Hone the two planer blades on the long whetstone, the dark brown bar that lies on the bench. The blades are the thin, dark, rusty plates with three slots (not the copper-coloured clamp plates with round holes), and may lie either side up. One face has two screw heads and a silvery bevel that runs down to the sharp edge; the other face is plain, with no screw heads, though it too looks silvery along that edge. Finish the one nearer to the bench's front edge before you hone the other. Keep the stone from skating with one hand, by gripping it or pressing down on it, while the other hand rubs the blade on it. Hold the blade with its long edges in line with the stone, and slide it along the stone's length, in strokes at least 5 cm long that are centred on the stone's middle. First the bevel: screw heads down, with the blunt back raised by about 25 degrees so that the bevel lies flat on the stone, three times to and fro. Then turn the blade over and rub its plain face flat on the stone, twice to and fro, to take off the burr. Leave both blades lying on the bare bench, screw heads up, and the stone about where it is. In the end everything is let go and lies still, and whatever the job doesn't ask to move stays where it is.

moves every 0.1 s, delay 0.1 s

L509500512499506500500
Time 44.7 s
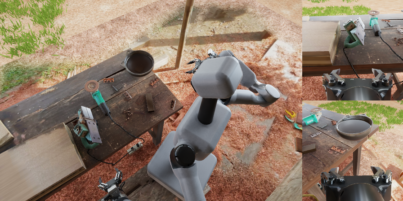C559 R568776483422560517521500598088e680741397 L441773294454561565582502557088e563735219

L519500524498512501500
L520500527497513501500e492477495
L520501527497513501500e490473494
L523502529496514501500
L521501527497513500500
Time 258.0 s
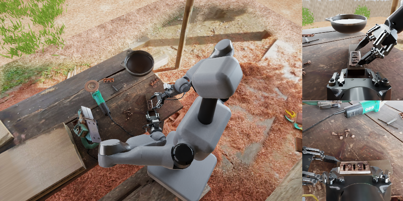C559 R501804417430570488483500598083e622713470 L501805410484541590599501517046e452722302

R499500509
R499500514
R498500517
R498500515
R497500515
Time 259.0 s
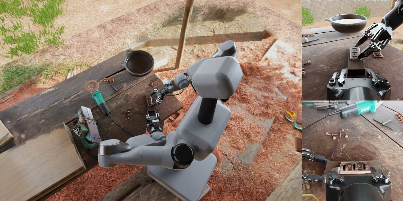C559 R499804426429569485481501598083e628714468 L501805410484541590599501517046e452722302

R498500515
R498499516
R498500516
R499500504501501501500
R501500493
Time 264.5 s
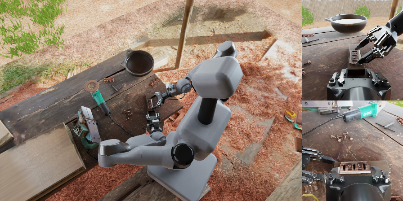C559 R500804419424564487483500598083e627715469 L501805410484541590599501517046e452722302

R502500490
R502500491
R502500493
R501500495
R501500496
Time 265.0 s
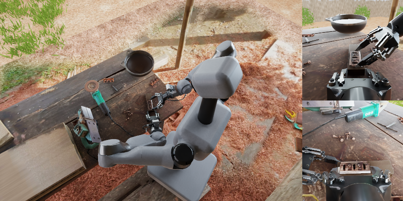C559 R500804417424564487483500598083e626715469 L501805410484541590599501517046e452722302

R501500496
R501500496
R501500496
R501500496
R501500497
R501500498
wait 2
R500500499500500501490 L500500500500500500540
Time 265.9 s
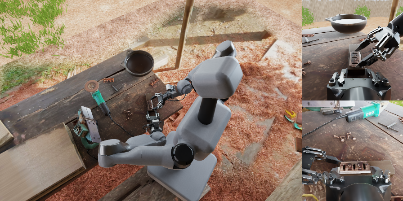C559 R501804416425564486482501598083e626715469 L501805410484541590599501517046e452722302

L500500500500500500540
L500500500500500500539
L500500500500500500521
L500500500500500500506
hold
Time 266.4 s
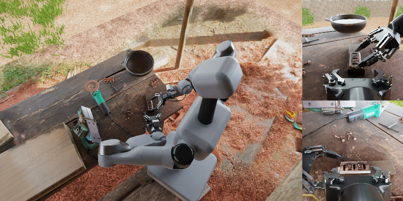C559 R500804416424563486482500598083e625715469 L501805410484541590599501517087e452722302

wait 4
R496496502
R492492503
R488488505
R486486506501500500490
R486486506
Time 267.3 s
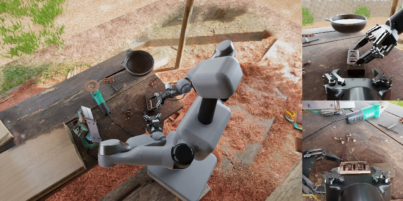C559 R498802416425565485483502598083e624714470 L501805410484541590599501517087e452722302

R486485506
R490490505
R488495505501501501490 L501497497
R485499506 L501494494
R483499507 L501493491
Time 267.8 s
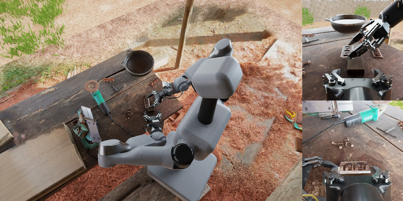C559 R494799418425565486483501599083e620712471 L502805409485541590599501517087e452721301

R483499508501501500490 L501493491
R482499507 L501493491
R482499507501501500490 L501492491
R484500507 L500493492
R484501506 L500492496
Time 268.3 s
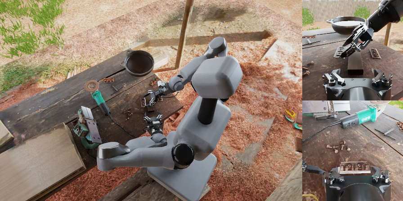C559 R487800420426566488484501599083e611710473 L502801405484541590599501517087e452718297

R485504506500501501490 L500491499
R485506506 L500490501
R485506506501501500490 L499489502
R485505506 L499489502
R486504505 L500490502
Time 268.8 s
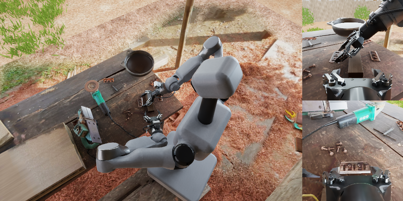C559 R481804422426566489486501599083e603710474 L502797405484542590599501517087e452715295

R487504505500501501490 L500491502
R488503504 L500491501
R490502504 L499493501
R493501503 L500493501
R495499501 L499492502
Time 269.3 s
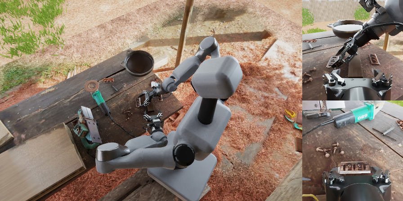C559 R477807423426566489487501599083e598711474 L502793405484542590599501517087e453712294

R496499500 L500491502
R496499501 L499491502
R496499501 L500492501e501497492
R496499501 L499493501e501498493
R497499501 L500494501
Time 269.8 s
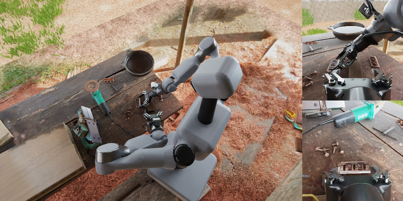C559 R477808423426566489486501599083e597711474 L502790406484542590599501517087e453710292

R497499502 L500494501
R497499501 L500494501
R497499501 L499494501
R497499501 L499494501
R497499502 L500493501
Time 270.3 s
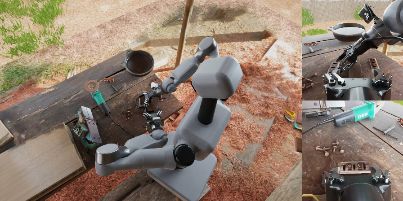C559 R477809423426566489486501599083e596711474 L502788406484542590599501517087e453709291

R496499501 L500495501
R496500501 L500497501
R497501501
R497502501
R497501501
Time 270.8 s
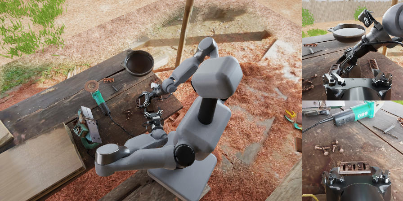C559 R477810423426566489487501599083e596712474 L502786407485541590599501517087e454708291

R498500501
R498500501
hold
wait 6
R500500501500501499514
R500500500500501499506
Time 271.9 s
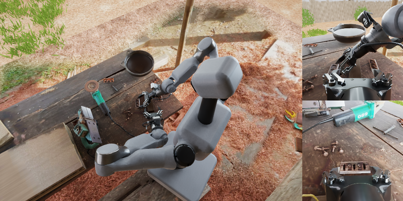C559 R476810423426566490487501599083e595712474 L502786407484541590599501517087e454708291

R500500500500500500505
hold
hold
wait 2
R504495501
R507490501
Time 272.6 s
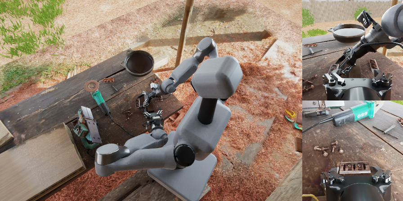C559 R476810424426566490487501599088e595712474 L502786407484541590599501517087e454708291

R506489499
R504487498
R505485499
R504483499
R504483498
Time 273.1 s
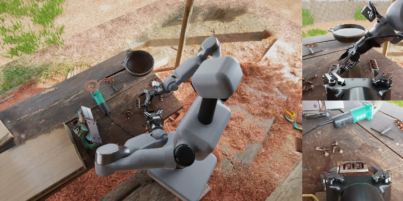C559 R480804425426566490488501599088e602710474 L502786407484541590599501517087e454708291

R504483498
R504482499
R503485499
R503485498
R504485498
